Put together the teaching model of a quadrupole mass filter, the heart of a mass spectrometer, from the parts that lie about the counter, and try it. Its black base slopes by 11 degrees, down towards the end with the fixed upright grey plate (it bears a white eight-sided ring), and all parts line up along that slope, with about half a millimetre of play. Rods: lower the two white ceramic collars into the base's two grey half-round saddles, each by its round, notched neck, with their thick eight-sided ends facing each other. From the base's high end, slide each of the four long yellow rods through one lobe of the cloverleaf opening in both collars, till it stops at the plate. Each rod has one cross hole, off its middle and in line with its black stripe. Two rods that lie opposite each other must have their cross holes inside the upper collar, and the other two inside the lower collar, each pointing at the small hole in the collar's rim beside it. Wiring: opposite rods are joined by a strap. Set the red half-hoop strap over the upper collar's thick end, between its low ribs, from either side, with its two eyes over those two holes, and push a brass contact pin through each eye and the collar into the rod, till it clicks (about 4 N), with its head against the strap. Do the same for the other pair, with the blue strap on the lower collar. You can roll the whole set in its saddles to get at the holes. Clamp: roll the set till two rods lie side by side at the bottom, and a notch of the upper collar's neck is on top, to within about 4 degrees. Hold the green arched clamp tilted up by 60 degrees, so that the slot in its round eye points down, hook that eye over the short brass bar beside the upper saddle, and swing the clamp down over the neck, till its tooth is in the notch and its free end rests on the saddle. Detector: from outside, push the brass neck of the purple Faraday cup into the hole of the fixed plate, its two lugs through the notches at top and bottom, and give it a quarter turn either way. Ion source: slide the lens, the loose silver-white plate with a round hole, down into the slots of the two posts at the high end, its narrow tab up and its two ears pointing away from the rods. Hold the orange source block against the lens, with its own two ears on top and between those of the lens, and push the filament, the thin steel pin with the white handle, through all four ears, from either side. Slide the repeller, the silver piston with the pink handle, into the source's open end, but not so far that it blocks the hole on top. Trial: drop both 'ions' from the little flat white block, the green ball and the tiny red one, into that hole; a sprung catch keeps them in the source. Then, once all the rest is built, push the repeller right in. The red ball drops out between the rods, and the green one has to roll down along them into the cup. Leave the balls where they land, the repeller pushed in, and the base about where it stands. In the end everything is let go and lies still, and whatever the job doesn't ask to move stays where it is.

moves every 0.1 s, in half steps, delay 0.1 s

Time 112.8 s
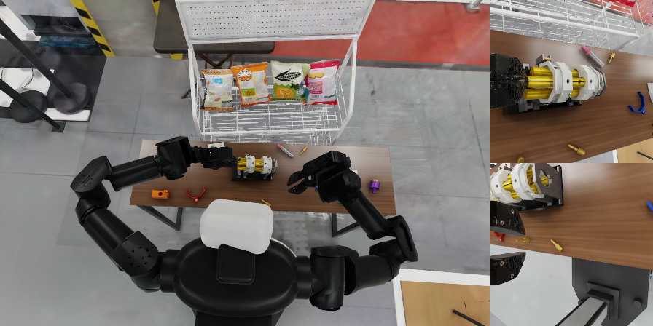C570 R541787328448585488504488401022e610744263 L489799360556581518496525403000e385718304

L516502498
L516502498
L516502496
L516502496
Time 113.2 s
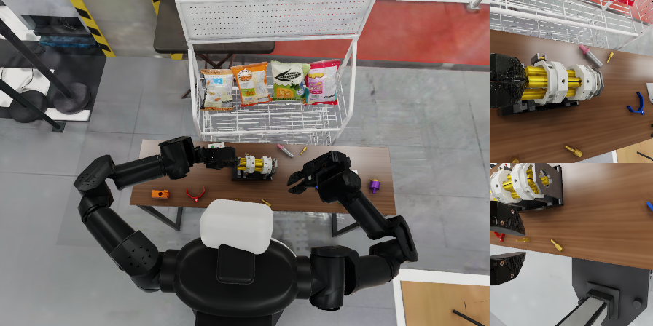C570 R541787328448585488504488401022e610744263 L492799360556581518496525403000e387719305

L514502497
L512502497
L510500498
L510500498
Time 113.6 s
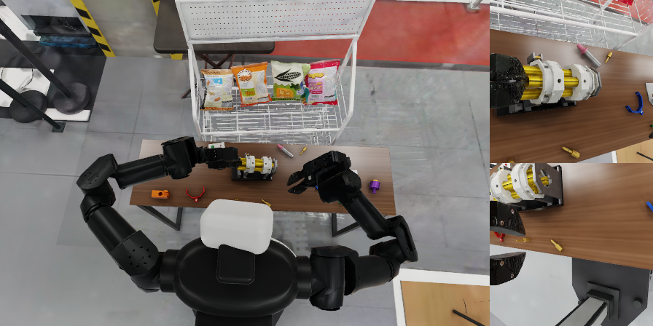C570 R541787328448585488504488401022e610744263 L494800360556581518496525403000e388720306

L508500498
L500500500
L500500500
hold
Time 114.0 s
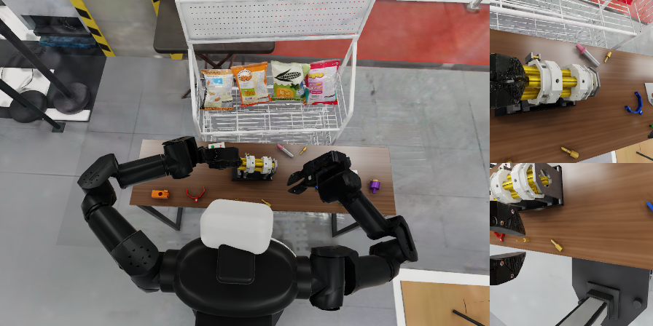C570 R541787328448585488504488401022e610744263 L494800360556581518496525403000e388720306

hold
hold
L489494499
L479490497
L479490499
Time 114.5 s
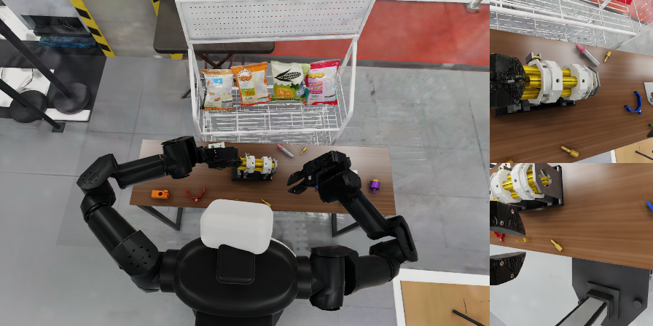C570 R541787328448585488504488401022e610744263 L493799360556581518496524403000e388719306

L476482496
L471472493
L477478498
L492488502
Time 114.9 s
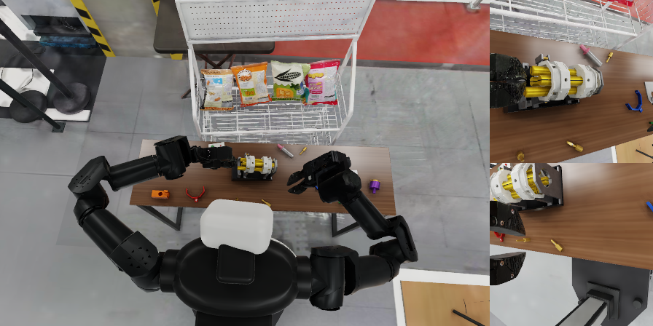C570 R541787328448585488504488401022e610744263 L488796359556581518496524403000e384717303

hold
hold
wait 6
L490512501496498501531
L480520503492498500531
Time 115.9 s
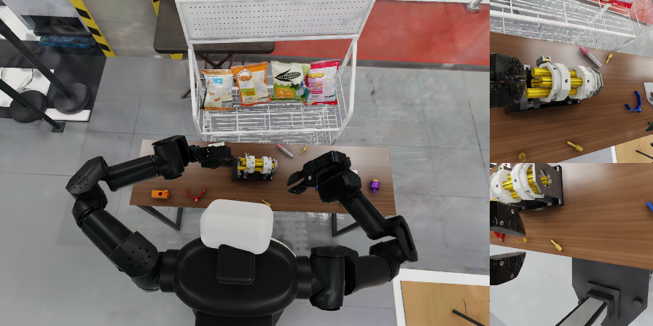C570 R541787328448585488504488401022e610744263 L488795359556581517495524403002e383716303

L477524506490496501525
L479520505492496502510
L494518501494498501500
L500518502494498500500
